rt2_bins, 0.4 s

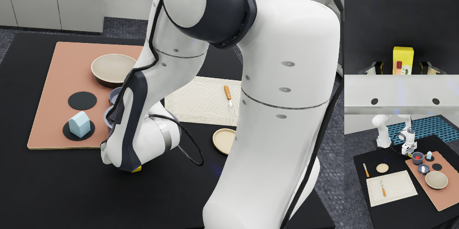R 298 189 31, 0 0 -100, -28 96 0, 62. Camera -202 251 727, 69 -21 -69, -15 -98 15

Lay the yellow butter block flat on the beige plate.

0 127 129 121 127 129 128 223
